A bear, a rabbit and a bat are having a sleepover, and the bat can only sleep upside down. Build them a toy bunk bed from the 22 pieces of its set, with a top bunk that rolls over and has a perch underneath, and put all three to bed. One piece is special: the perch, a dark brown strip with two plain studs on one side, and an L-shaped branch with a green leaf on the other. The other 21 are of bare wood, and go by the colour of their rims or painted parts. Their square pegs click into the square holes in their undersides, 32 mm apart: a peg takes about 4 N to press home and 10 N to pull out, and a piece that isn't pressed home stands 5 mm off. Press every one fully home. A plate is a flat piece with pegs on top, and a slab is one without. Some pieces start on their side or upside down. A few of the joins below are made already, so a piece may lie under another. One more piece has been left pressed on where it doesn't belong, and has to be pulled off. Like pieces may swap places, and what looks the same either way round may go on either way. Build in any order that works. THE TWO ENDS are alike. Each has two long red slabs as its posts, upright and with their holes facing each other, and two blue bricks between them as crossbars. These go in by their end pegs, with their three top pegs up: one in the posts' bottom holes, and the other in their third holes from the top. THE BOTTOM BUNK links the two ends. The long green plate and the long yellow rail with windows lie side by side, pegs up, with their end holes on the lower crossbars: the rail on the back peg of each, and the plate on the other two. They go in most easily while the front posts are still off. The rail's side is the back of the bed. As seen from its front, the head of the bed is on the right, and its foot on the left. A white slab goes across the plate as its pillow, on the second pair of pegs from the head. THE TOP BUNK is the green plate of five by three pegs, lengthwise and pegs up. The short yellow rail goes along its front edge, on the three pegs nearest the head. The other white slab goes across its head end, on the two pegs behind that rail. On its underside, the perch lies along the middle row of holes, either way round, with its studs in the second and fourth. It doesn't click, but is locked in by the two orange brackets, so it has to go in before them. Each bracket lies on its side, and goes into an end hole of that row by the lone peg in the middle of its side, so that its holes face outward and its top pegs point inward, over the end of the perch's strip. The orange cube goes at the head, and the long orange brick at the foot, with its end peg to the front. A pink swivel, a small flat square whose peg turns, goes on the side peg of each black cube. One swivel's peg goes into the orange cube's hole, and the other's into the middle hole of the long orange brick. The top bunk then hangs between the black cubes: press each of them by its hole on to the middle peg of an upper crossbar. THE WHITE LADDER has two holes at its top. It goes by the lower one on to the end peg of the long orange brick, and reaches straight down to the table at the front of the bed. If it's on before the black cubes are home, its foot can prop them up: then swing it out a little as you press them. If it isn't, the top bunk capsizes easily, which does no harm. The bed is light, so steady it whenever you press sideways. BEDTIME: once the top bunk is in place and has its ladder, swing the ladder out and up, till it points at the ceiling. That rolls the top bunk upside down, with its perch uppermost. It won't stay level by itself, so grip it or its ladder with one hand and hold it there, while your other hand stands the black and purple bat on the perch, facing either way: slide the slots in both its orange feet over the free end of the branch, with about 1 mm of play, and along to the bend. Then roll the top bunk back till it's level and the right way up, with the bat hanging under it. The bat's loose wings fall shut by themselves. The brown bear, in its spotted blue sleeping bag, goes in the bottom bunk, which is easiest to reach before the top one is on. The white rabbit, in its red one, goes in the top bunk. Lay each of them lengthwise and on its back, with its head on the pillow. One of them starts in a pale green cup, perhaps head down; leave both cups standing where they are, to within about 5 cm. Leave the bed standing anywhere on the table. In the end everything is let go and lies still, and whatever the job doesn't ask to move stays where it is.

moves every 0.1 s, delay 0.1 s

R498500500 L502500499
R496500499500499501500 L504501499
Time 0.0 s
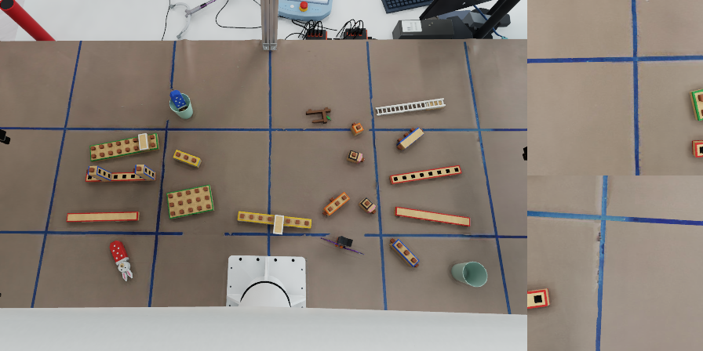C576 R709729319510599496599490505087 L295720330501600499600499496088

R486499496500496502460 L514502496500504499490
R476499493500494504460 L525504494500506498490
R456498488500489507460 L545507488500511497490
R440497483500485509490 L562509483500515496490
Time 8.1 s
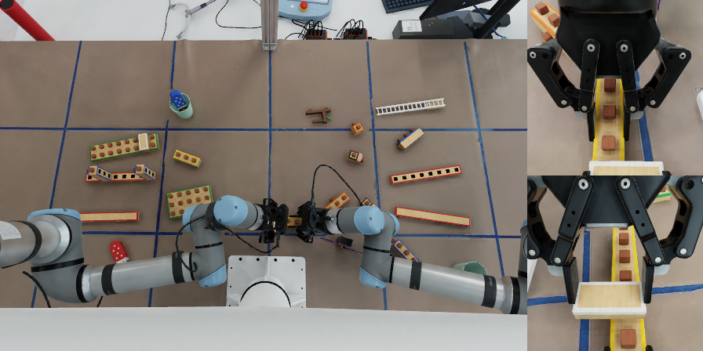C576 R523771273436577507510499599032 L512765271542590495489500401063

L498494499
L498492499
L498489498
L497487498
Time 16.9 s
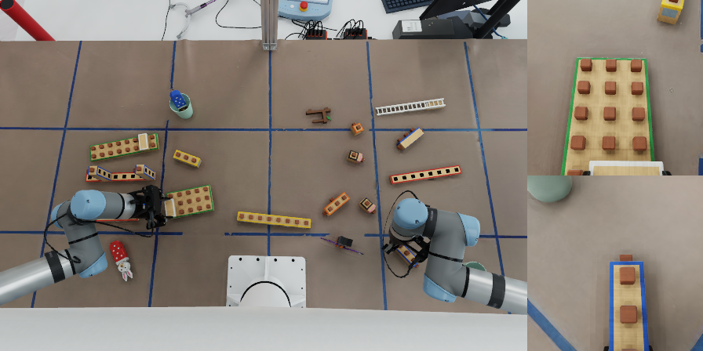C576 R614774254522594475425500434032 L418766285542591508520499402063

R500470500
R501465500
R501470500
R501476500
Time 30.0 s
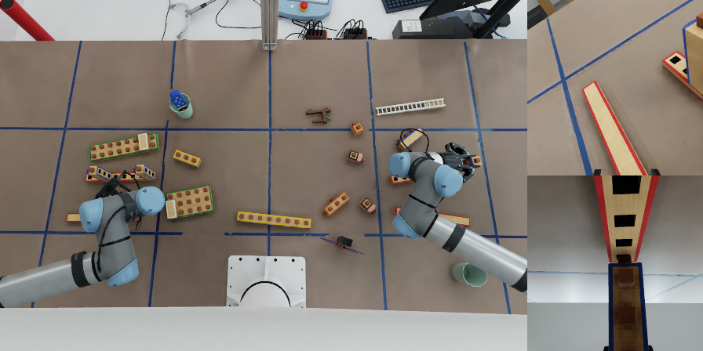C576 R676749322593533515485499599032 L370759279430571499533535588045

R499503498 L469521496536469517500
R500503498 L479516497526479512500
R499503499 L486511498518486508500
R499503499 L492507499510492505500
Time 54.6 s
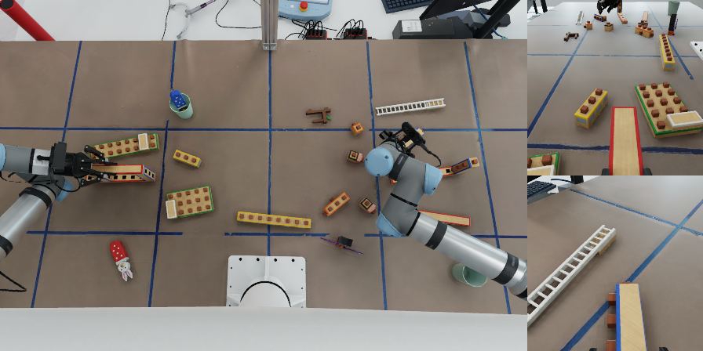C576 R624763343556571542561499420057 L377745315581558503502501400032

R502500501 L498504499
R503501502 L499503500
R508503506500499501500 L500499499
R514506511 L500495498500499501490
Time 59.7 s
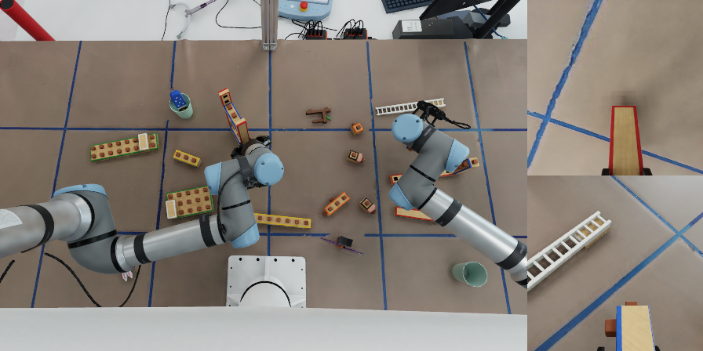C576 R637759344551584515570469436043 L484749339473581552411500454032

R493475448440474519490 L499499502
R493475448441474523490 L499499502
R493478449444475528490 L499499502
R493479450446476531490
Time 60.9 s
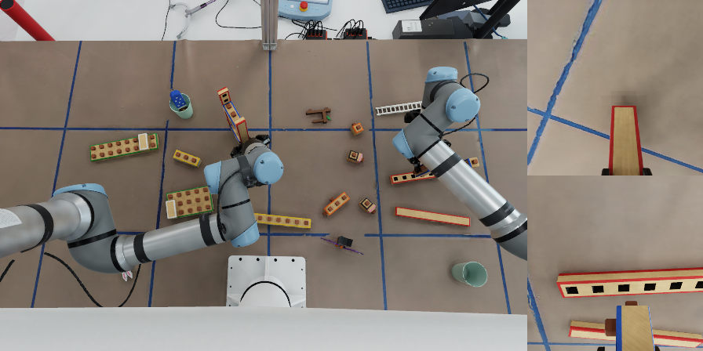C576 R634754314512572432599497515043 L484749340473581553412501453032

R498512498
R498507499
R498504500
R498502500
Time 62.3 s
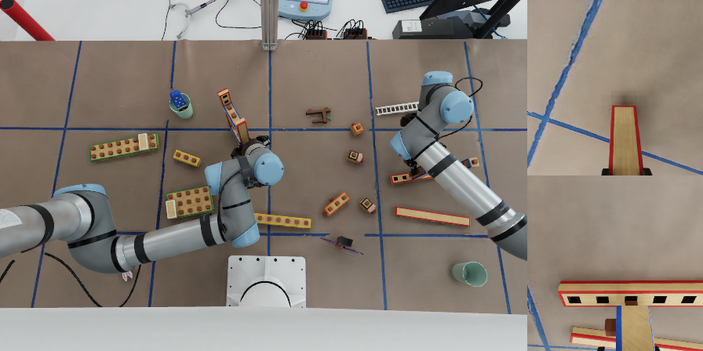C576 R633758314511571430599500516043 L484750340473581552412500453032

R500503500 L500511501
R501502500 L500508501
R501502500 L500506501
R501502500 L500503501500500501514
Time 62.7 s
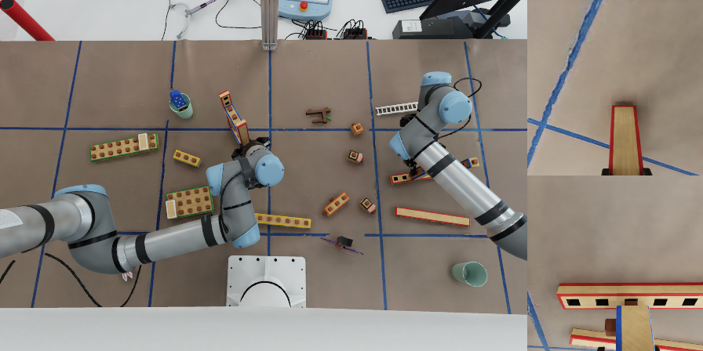C576 R633759314511570430599500516043 L484753339472581552412500453032

R500503500 L500502500500500501508
R500503500 L500501500500500501508
R500504500 L500500500500500500508
R500503500 L500499500500500500507
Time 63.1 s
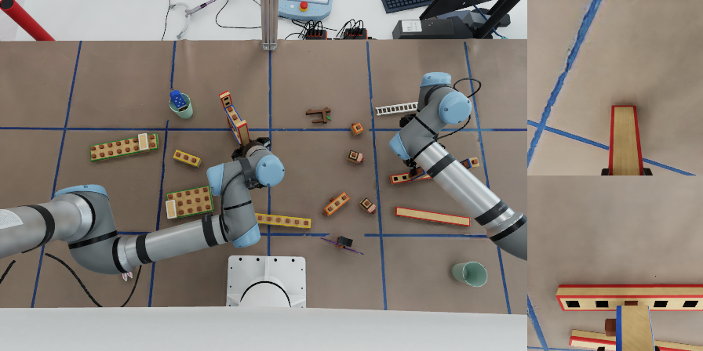C576 R633759314511570430599500516043 L484754340472580552412500453037

R501503500 L501497500
L502492498
L502487497
L504477494
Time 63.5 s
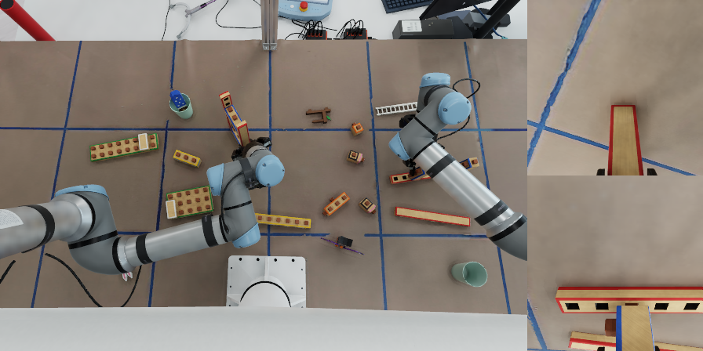C576 R633760314511570430599500516043 L484753339472580552412499453040

L506468491
L506460488499500500500
L506454486497501500500
L500450483492505501518
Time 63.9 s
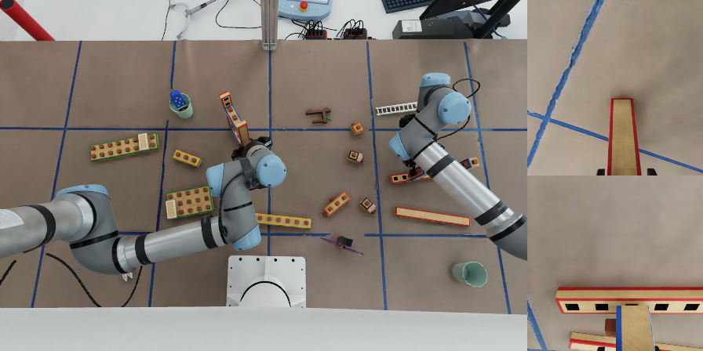C576 R633760314511570430599500516043 L485747337472581552412499453040

L495448481488508502518
L484446480481514503518
L476445479476519503518
L463446480471526504507
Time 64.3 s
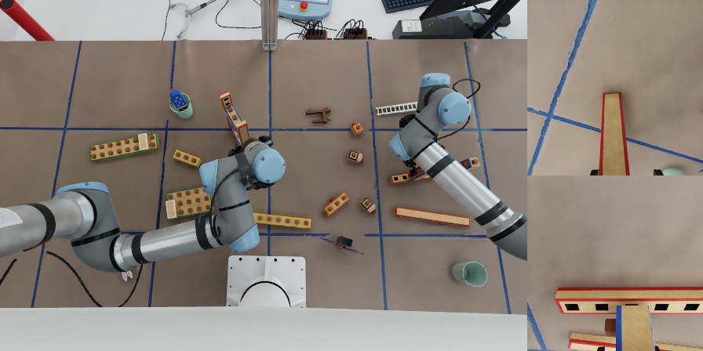C576 R633760314511570430599500516043 L484735333473585546409493459054

L451448481468532504500
L437455485467539505500
L427460489467544505500
L418470496470548504500
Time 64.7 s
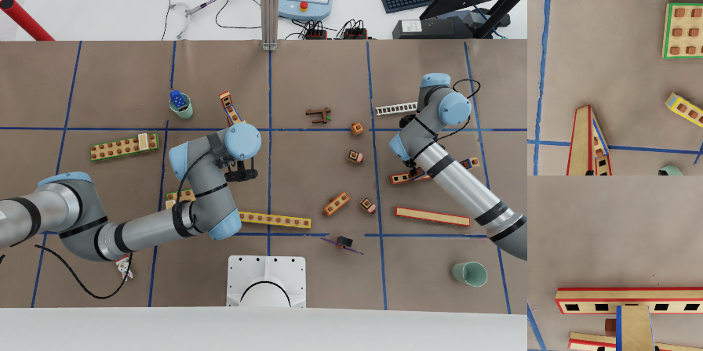C576 R633760314511570430599500516043 L473723328479594528403482486058

L411478501472550503500
L406490507475551502500
L403499511478551501500
L402509515481550501500
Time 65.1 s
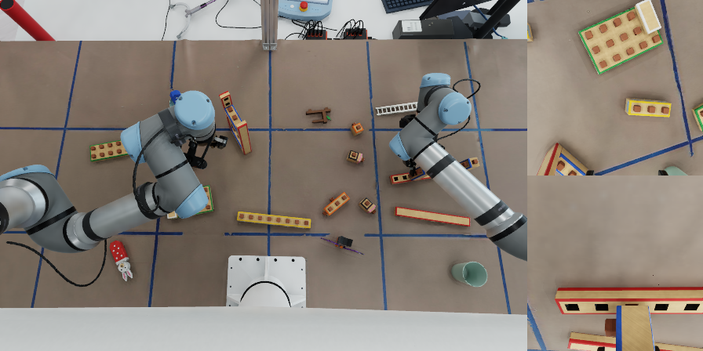C576 R633760313511570430599500516043 L452718328483598512407480531057

L400517518483549500500
L400526521485547500500
L400533523487545500500
L401541524489542500500
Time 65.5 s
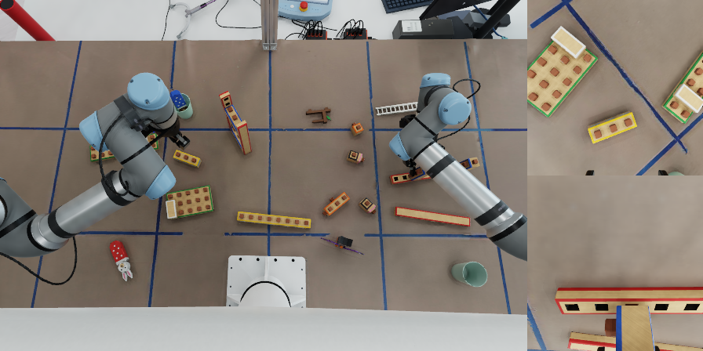C576 R633760313511570430599500516043 L429721332486599503428488568057

L402547524490540500500
L403554524491537500500
L404558524492535500500
L410561522494530500500
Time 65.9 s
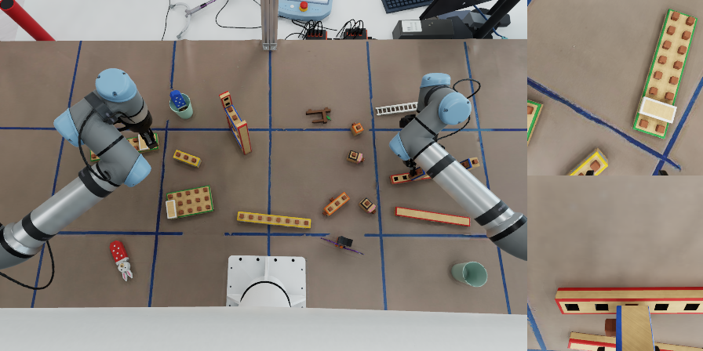C576 R633760314511570430599500516043 L406732338486599499456495589057

L414562521495525500500
L428556517496518500500
L440549513498512500500
L457536509499507500500
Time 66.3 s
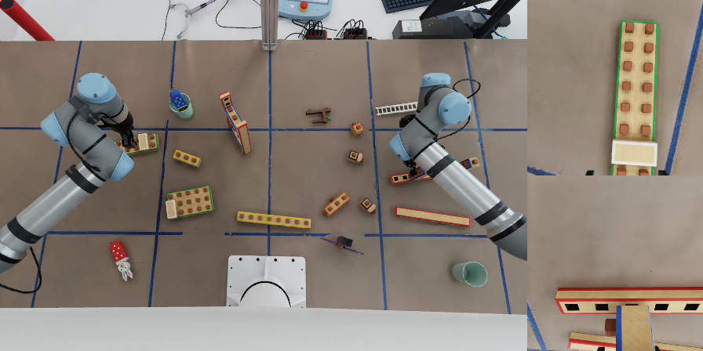C576 R633760314511570430599500516043 L386747344486599498477499597057

L471525506499503500500
L482514504
L490507502
L494503501
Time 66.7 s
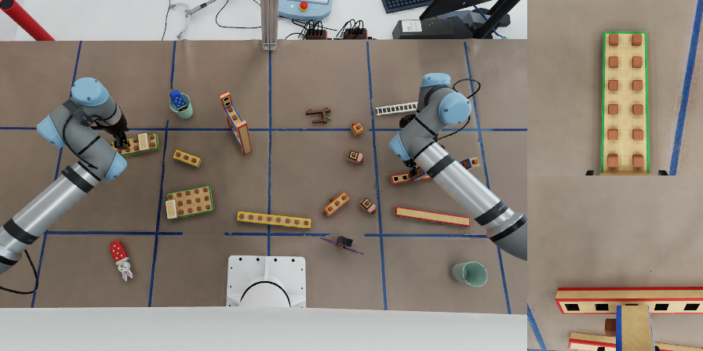C576 R633760314511570430599500516043 L378754345486599497481500598057

L497501501
L498500501
L498500501
L498500501
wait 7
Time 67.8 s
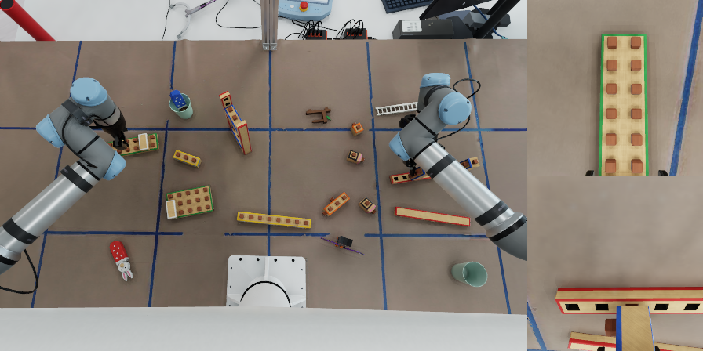C576 R633760314511570430599500516043 L377755345486599497480500598057

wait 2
L500501500
L499503499
R500502500 L495509499
R501504500 L490515498500501499500
R501506500 L487525497
R501508500 L485533496
R500507499 L487537496
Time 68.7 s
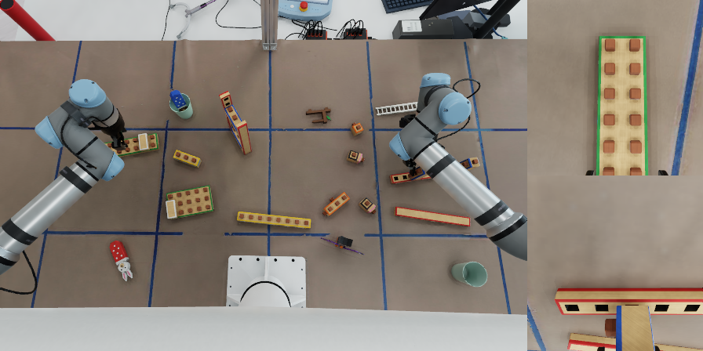C576 R633761314511570430599500516043 L374758345486599497481500598057

R500506498 L490539496
R500505498 L493535497
R500505498 L495531498
R500504498 L497523498
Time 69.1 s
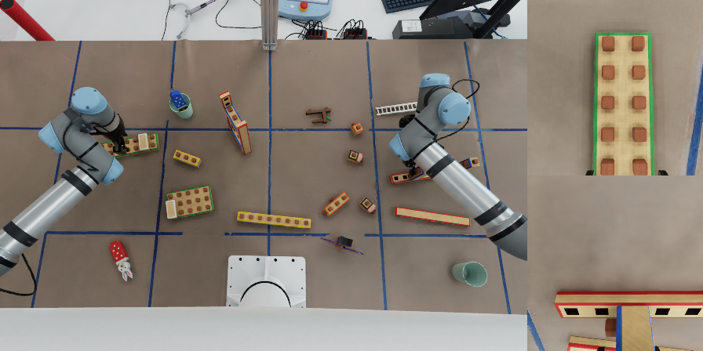C576 R633762314511571430599500516043 L371766345487599497481500598057

R500504498 L499516499
R500503498 L500510499500500500494
R500503498 L501506500501500500494
R501502498 L502504500501500500460
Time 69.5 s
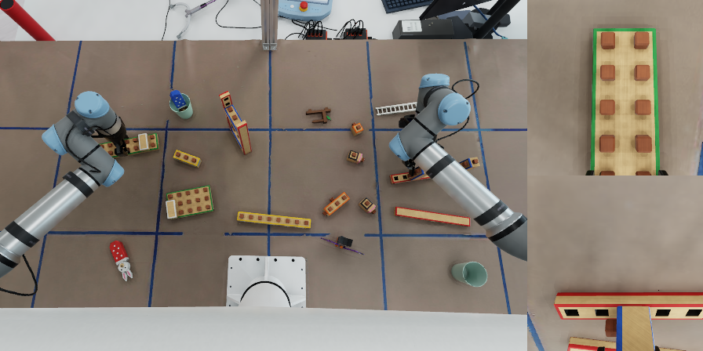C576 R633762314511571430599500516043 L370771344487599497481500598057

R501502498 L502503500500500500460
R500500500 L500500500500500500460
L500500500500500500460
L500500500500500500460
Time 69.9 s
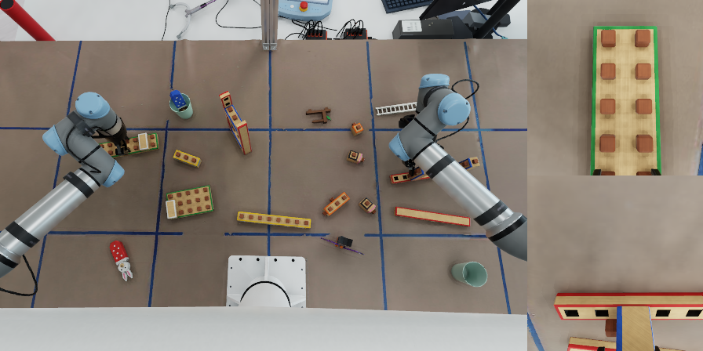C576 R633762314511571430599500516043 L371771345487599498481500598046

L500500500500500500460
L500500500500500500460
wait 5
L501500500
L501501499
L501501499
hold
L501499499
L501497499
L501488499
L501479499
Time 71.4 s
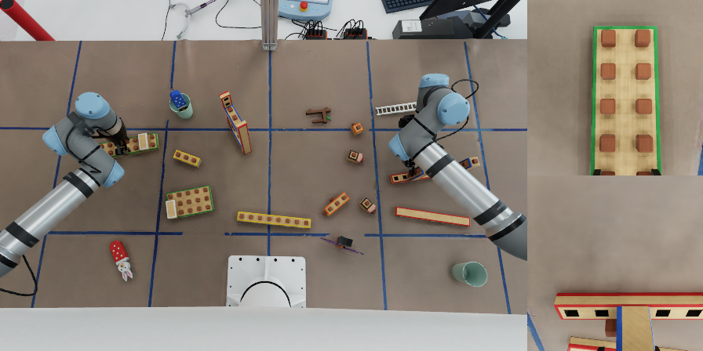C576 R633762314511570430599500516043 L371771344487599498481500598046

L501471500
L501465501
L501470501
L500476500
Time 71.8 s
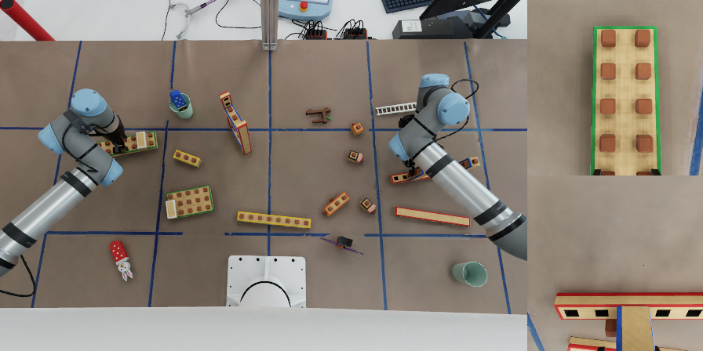C576 R633762314511570430599500516043 L371765344487599497481500598046

L500484500
L500490500
L500494500
L500496501
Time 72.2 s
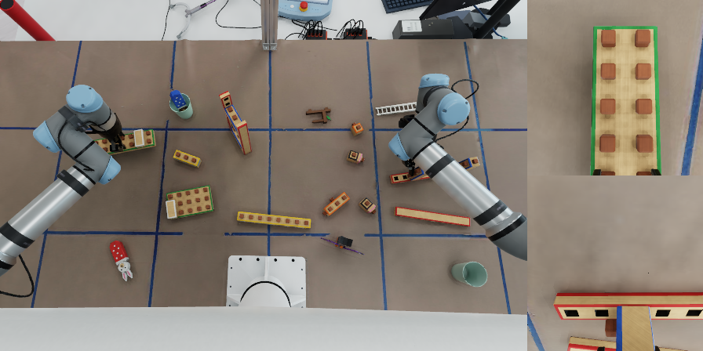C576 R633762314511570430599500516043 L371761344487599497481500598046

L500498501
hold
hold
hold
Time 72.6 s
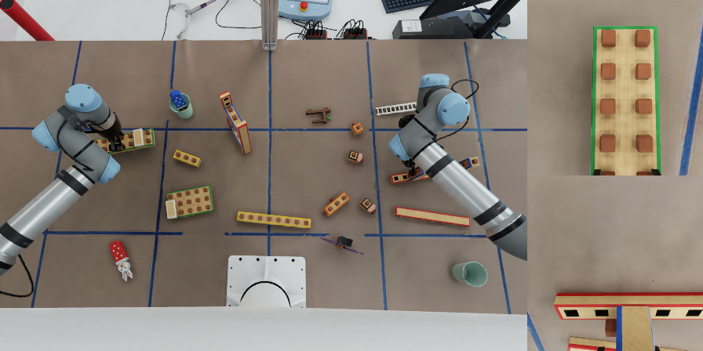C576 R633762314511570430599500516043 L371760344487599498481500598046

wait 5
R500500500500500500514
R500500500500500500508
R500500500500500500508
R500500500500500500508
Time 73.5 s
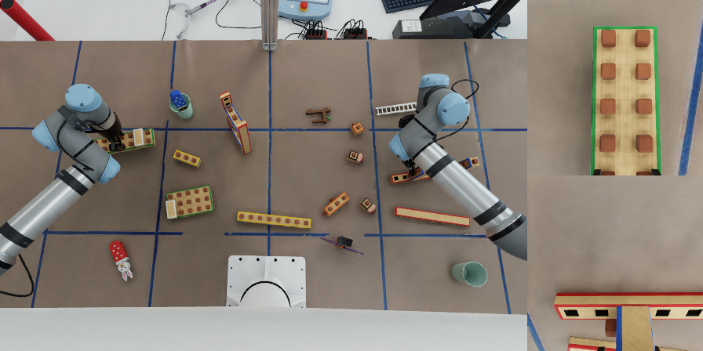C576 R633762314511570430599500516043 L371760345487599498481500598046

R500500501500500500507
R499500503
R499500508
R498500513
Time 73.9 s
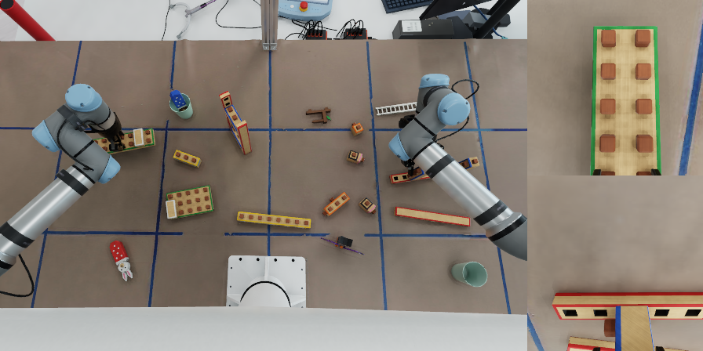C576 R633762314511570430599500516051 L371760345487599498481500598046

R496499523
R495499531
R493496539501499500500
R492493545
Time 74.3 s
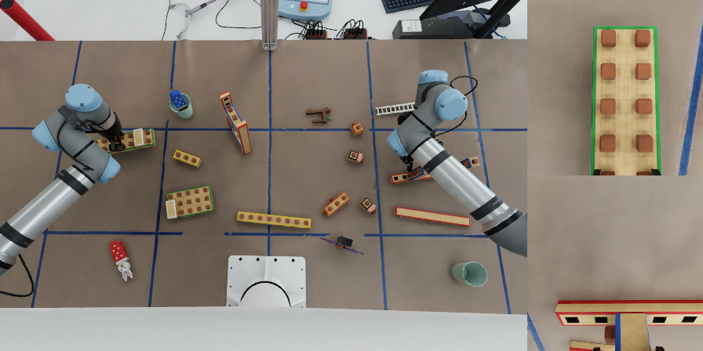C576 R633762318511570430599500516051 L371760345487599498481500598046

R495478538503492501494
R497463530504487501494
R503448509505478501494
R507436491506471501490
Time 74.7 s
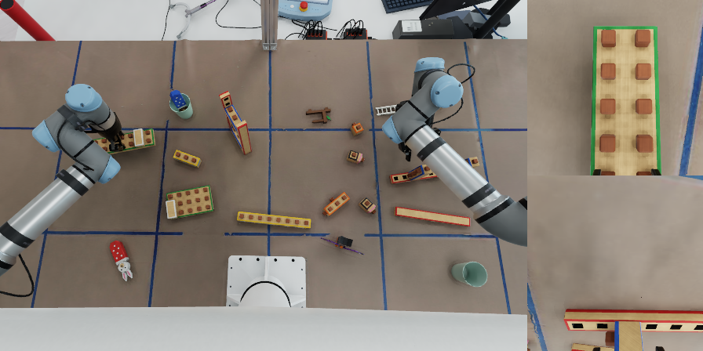C576 R632758327515571432598500521049 L371760345487599498481500598046

R512435470505464501500
R518438453505459501500
R520451438503455500500
R522463428502452499500
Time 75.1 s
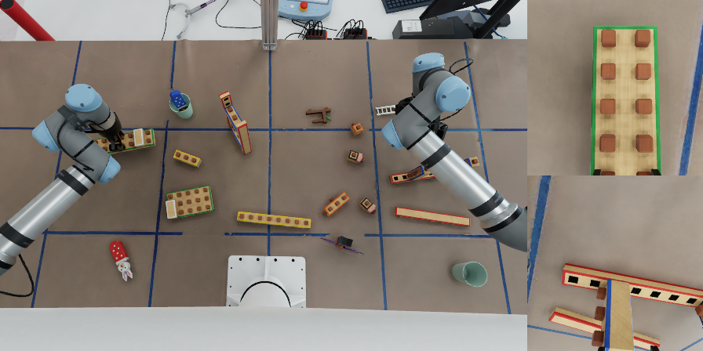C576 R634743322532575441588499547041 L371760345487599498481500598046

R523483423500451497500
R524498420498451496500
R523518422497453494500
R522532425495454493500
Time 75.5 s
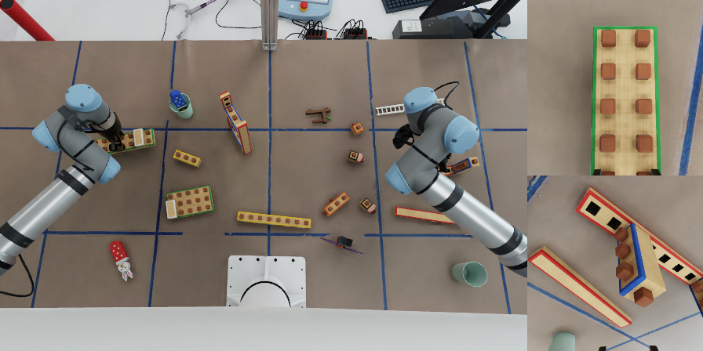C576 R640738303554574459563498578041 L371760345487599498481500598046

R519545433495459492500
R516553441495463492500
R513551453496471493500
R510547464496477494500
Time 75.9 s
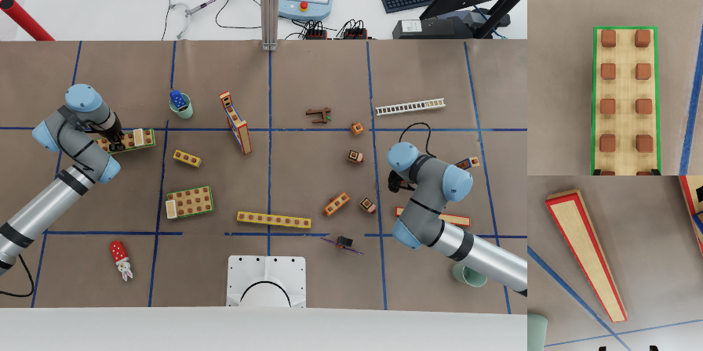C576 R644748287570568478531498595041 L371760345487599498481500598046

R506535475497484496500
R504525484498490497500
R503515491499494498500
R502508495500497499500
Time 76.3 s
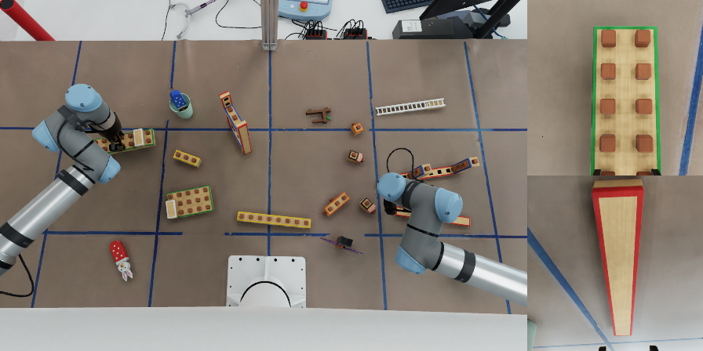C576 R646757280575565488516500599041 L371760345487599498481500598046

R501504498
R501502499
hold
hold
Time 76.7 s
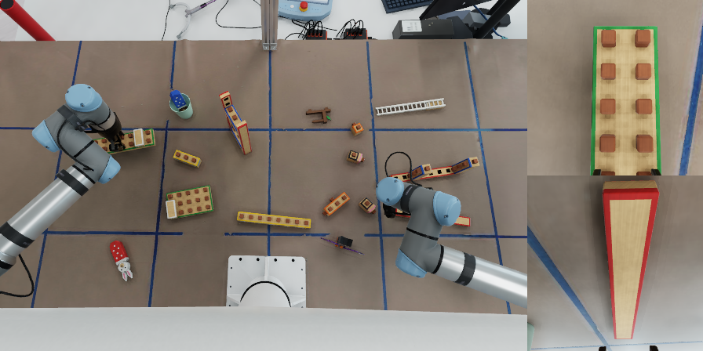C576 R646759279576565489514500599041 L371760345487599498481500598046

hold
R500502500
R501504500
R504511499
R506517499499500499500
R513525498
R518531497
R522531497
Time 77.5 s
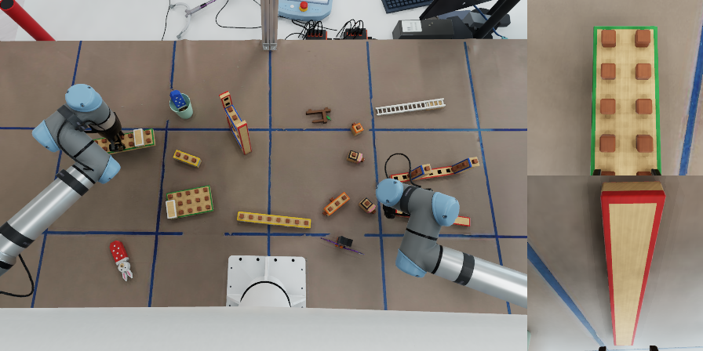C576 R648763279576564489514500599041 L371760345487599498481500598046

R525530496
R524525496
R522521496
R517515497
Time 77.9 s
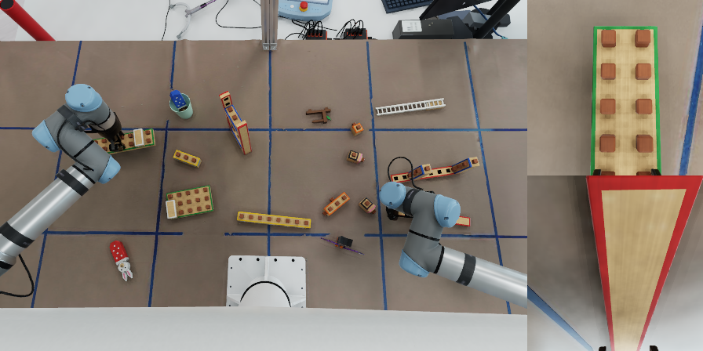C576 R654770278576564489514500599041 L371760345487599498481500598046

R512510498
R507506499
R504504499
R502502499500500500460
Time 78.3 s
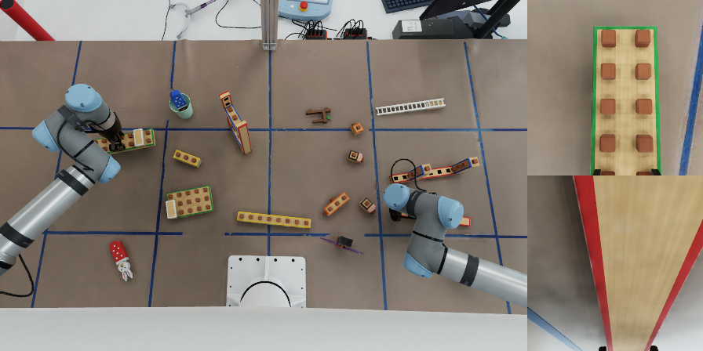C576 R657773277576564489514500599041 L371760345487599498481500598046

R501502499500500500460
R501501499500500500460
hold
R500498500499500500469
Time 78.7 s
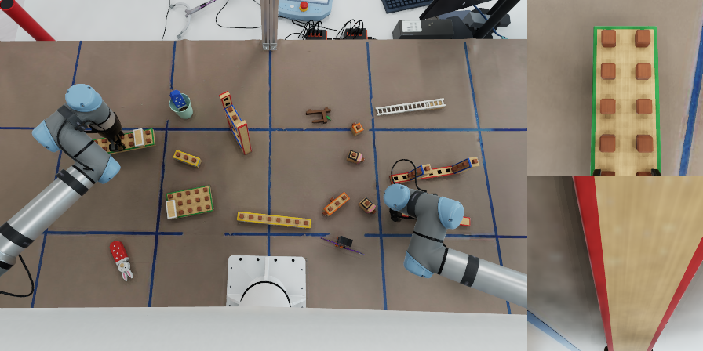C576 R657773277576564489514500599031 L371760345487599498481500598046

R500496500499500500469
R500487500499500500469
R500478500
R500470500
R500466500
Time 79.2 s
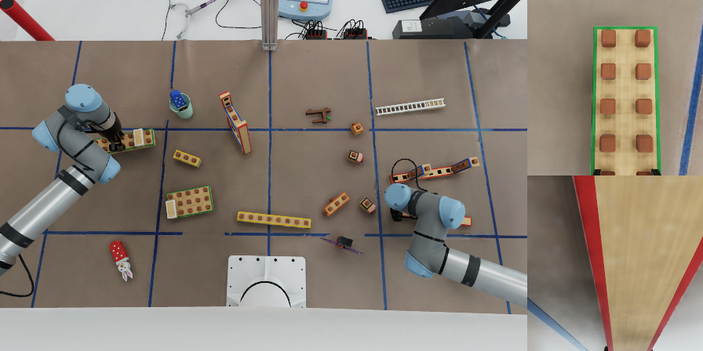C576 R657771277576564489514501599031 L371760345487599498481500598046

R500470500
R500476500
R500484501
R500490501
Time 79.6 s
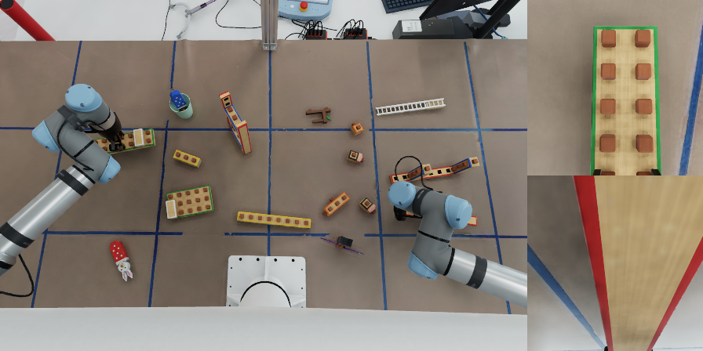C576 R657764277576564488514501599031 L371760345487599498481500598046

R500495501
R500497501
hold
hold
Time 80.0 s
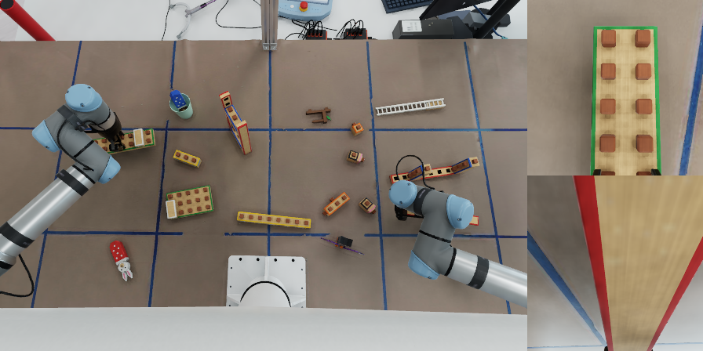C576 R657762277576564488514501599031 L371760345487599498481500598046

hold
R500497501
R500496501
R500487506501499500490
R500479510501498500490
R499463521501495500490
R499450532501493500490
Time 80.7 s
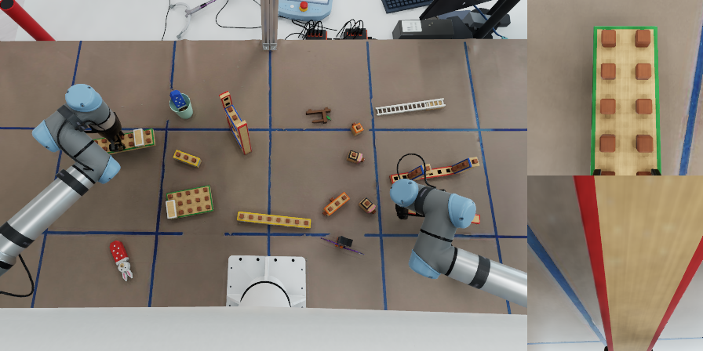C576 R657759278576564489513501599031 L371760345487599498481500598046

R498440547501490500490
R497433559501488500490
R496434570502486500490
R496438578502484499490
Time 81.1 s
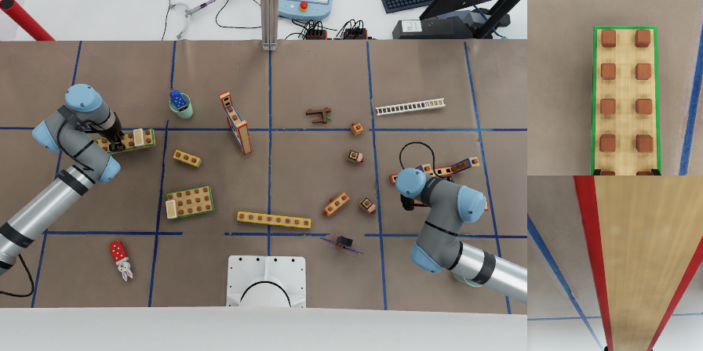C576 R657746289577564496506500600031 L371760345487599498481500598046

R496451580502484499490
R496463579502484499490
R497487566502486499490
R498507554502489499490
